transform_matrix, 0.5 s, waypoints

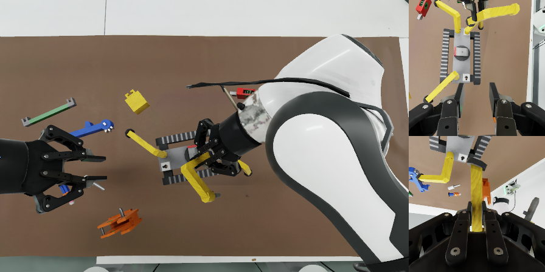R 460 13 268, -38 60 -70, -85 -52 2, 17. L 447 198 351, -6 -58 -81, -96 -17 20, 34. Camera 462 0 748, 11 0 -99, 0 -100 0
right matrix: 0.354 -0.853 -0.384 0.460 -0.601 -0.522 0.605 0.013 -0.717 0.017 -0.697 0.268; gripper: 0.017
left matrix: 0.256 -0.965 -0.063 0.447 -0.798 -0.174 -0.577 0.198 0.546 0.198 -0.814 0.351; gripper: 0.034

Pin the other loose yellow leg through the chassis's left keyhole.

right matrix: 0.351 -0.854 -0.384 0.462 -0.603 -0.520 0.605 0.014 -0.716 0.020 -0.697 0.265; gripper: 0.000
left matrix: -0.186 -0.972 -0.143 0.460 -0.762 0.234 -0.603 0.158 0.620 -0.003 -0.785 0.362
